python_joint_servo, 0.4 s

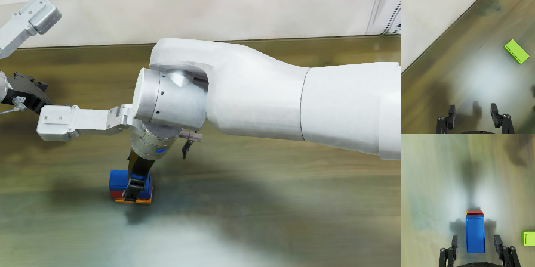R joints 92 0 -110 -73 80 50 19, 410 129 96, 3 30 -95, 99 -13 -1, 57. L joints -84 55 97 -75 -60 41 -34, 550 263 110, 34 -36 -87, -73 -69 0, 57. Camera 112 40 843, 44 -3 -90, -7 -100 0
right.servo_j([1.608, 0.004, -1.925, -1.266, 1.388, 0.878, 0.327])
right.gripper.move(0.057)
left.servo_j([-1.462, 0.960, 1.698, -1.304, -1.048, 0.715, -0.602])
left.gripper.move(0.057)

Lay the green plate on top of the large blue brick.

right.servo_j([1.678, 0.151, -1.884, -1.365, 1.448, 0.945, 0.294])
right.gripper.move(0.058)
left.servo_j([-1.433, 0.952, 1.667, -1.348, -1.126, 0.766, -0.478])
left.gripper.move(0.058)
